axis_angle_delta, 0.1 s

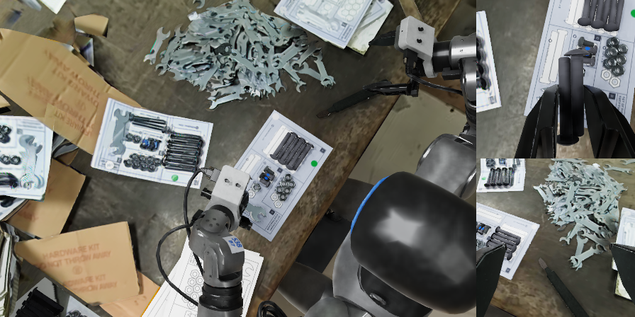R 163 -271 213, 74 35 -57, 39 -92 -6, 82. L 239 32 95, 3 -60 -80, -98 -18 9, 19. Camera 184 118 968, 11 -16 -98, -83 -56 0

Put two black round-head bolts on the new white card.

right position: 0.0 0.0 0.0
left position: 1.1 4.3 -0.8; rotation: -0.60 -0.19 0.78 7.0; gripper: 0.0
